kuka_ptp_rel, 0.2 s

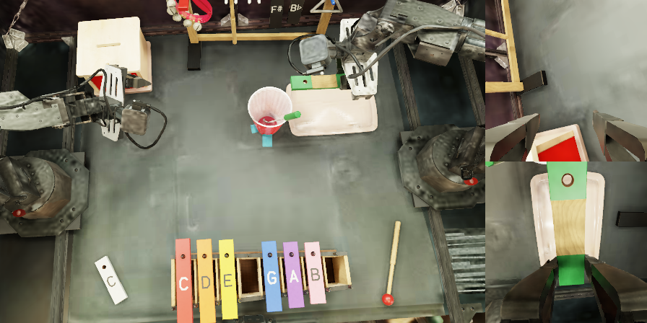R joints -32 -15 26 0 72 -33, 157 -212 184, 6 10 -99, 100 2 6, 27. L joints 29 -26 61 34 13 25, 185 209 111, 45 -52 -72, -73 25 -64, 53. Camera -201 6 854, 28 0 -96, -6 -100 -1

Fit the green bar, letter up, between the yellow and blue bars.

R: PTP_REL {A1 1.98, A2 -2.84, A3 -0.09, A4 -0.19, A5 -2.42, A6 2.33}
R: GRIP(0.0)
L: PTP_REL {A1 0.12, A2 -0.01, A3 0.52, A4 0.58, A5 -5.01, A6 2.78}
L: GRIP(54.4)
